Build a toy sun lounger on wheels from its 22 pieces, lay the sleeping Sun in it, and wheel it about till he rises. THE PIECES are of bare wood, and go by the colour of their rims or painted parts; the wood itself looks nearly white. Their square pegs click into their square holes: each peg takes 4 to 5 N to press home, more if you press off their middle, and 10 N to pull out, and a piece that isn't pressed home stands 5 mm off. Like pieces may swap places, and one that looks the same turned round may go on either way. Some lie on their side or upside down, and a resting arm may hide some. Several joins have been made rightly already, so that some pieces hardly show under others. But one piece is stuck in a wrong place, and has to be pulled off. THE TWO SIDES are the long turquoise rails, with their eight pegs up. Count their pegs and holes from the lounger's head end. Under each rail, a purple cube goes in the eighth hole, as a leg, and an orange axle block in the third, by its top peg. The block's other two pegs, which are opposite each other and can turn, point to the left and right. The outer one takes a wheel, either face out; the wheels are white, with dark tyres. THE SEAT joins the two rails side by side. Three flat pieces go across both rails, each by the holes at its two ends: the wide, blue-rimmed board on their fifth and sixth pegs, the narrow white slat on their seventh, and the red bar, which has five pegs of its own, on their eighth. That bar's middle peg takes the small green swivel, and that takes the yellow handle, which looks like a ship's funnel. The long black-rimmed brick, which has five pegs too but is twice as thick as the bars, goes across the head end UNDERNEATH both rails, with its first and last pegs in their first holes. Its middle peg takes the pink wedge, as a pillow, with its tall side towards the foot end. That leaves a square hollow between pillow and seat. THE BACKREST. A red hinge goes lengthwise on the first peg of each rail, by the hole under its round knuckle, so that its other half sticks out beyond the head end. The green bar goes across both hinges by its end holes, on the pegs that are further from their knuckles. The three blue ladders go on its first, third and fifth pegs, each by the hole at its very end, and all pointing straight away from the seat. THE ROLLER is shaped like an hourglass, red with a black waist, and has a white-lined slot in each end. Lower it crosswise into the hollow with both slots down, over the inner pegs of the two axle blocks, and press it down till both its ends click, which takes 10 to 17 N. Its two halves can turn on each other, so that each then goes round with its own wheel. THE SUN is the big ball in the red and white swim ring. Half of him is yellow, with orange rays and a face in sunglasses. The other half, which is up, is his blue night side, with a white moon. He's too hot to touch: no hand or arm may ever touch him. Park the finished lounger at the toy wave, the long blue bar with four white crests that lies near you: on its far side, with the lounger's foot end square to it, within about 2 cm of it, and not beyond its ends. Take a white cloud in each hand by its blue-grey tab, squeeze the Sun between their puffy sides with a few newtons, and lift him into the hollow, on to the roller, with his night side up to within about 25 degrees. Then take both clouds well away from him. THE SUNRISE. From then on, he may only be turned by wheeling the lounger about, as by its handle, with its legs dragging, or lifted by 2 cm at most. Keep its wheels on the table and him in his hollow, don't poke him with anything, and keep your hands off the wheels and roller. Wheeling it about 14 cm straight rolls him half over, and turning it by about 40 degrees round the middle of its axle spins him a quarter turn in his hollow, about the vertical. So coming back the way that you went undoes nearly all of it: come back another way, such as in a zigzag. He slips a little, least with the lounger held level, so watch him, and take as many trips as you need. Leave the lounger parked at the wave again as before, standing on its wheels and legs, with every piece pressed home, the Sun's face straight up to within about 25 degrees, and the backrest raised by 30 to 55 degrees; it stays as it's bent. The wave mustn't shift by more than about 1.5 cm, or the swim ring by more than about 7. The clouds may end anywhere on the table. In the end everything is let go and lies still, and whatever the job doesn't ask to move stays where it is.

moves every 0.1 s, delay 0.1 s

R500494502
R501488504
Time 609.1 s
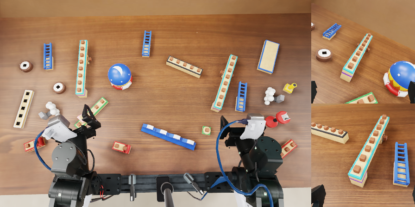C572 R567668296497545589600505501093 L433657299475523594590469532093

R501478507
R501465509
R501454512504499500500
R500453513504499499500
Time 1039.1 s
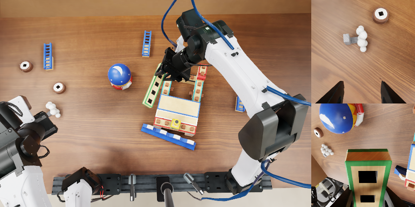C572 R501653327438578491575557467031 L410653289470582548584500554037

R498500500
hold
hold
L506490506498504502518
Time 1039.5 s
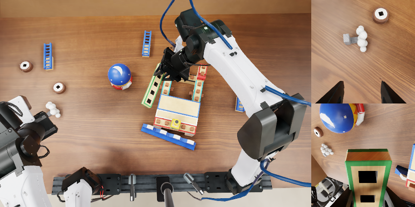C572 R500653327438578491576557467031 L410653289470582548584500554037

L512480513497508504518
L520466522496513507509
L523455528498515511500
L525460527498514512500
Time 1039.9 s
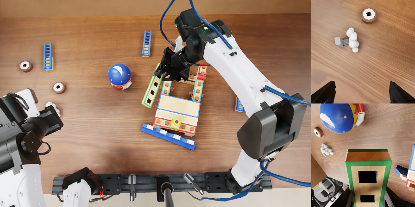C572 R500653327438578491576557467031 L416648293474583549591504541054

L525466524499511512500
L517474517500507510500
L519476516501506510500
L524477516501508511500
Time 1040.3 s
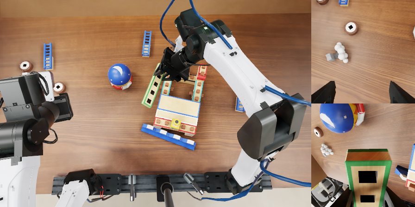C572 R500653327438578491576557467031 L426640301475582551596515523054

L522479515502507509500
L523480514503507510500
L527482513504508510500
L526483512504507509500
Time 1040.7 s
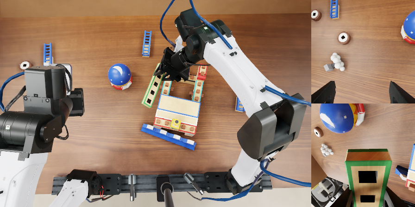C572 R500653327438578491576557467031 L436636305475580555597524509054

L527485510505507509500
L531485509507508509500
L528486508507507508500
L530488507508507508500
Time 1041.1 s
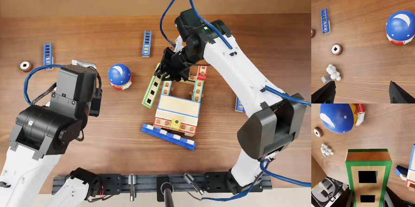C572 R500653327438578491576557467031 L448635308477576561595532495054

L533490506509507508500
L532492504508507507500
L531497501508506507500
L533501498508507507500
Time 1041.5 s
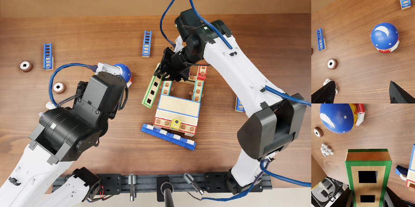C572 R500653327438578491576557467031 L460633309482570569591539485054

L532504496507507507500
L532507494508507507500
L533508492509507507500
L532509490509507507500
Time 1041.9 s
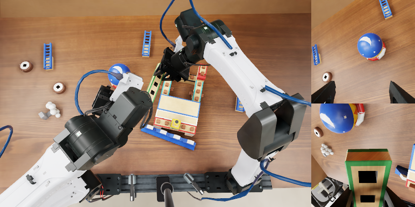C572 R500653327438578491576557467031 L473634306488564576586545475054

L531511488509507506500
L529511488509507505500
L525511488509506504500
L516508491507503503500
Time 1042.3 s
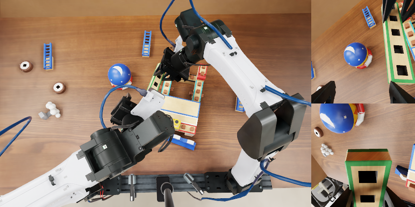C572 R500653327438578491576557467031 L485638302497557582580551468054

L512508494506501503500
L511508496506501502500
L511510496506501502500
L508509496505501503500
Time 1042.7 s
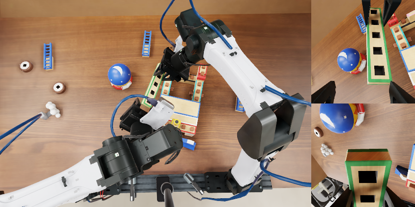C572 R500653327438578491576557467031 L491642299501553585578553466054

L507507496504501503500
L505505497503500502500
L503505500503500502500
L502506503503499502500
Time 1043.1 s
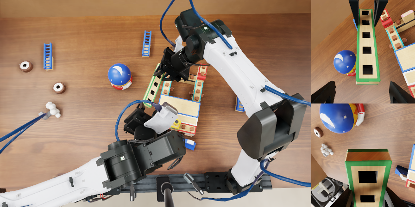C572 R500653327438578491576557467031 L493644298503551586577554465054

L502507504503499503500
L501507505503500504500
L500505503502500504500
L497503502501499504500
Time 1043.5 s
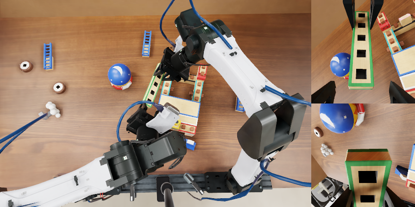C572 R500653327438578491576557467031 L495646299504550587577554465054

L497501502501499503500
L498501502501498503500
L498501501501499503500
L498501501501499503500
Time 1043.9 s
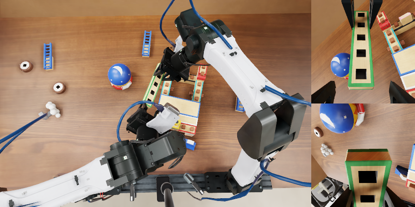C572 R500653327438578491576557467031 L495646299504550587576555465054

L498500501
L498500501
hold
hold
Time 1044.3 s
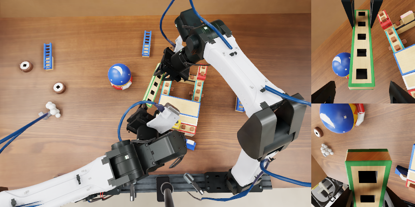C572 R500653327438578491576557467031 L494646300502549587575556466054

hold
hold
L500506504500500501500
L500512508499501503500
